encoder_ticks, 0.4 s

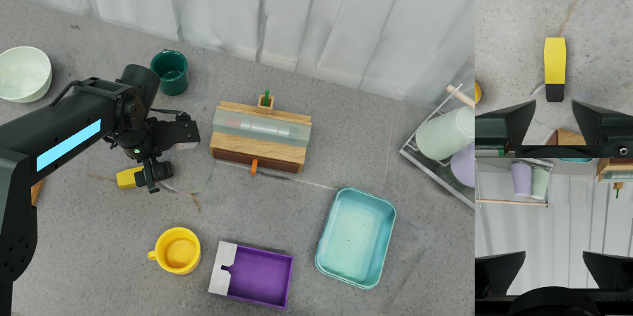R joints 0 1 0 -2 0 0, 245 -254 283, 99 1 -10, -1 100 0, 86. L joints -3 137 98 -45 6 59, 459 221 57, 5 -11 -99, 88 48 -1, 53. Camera 210 0 780, 38 9 -92, 24 -97 0
2050,2057,2053,2027,2051,2043,86,2018,3612,3167,1540,2120,2720,53

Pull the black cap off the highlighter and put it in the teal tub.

2050,2057,2053,2027,2051,2043,86,2012,3662,3167,1590,2119,2713,52
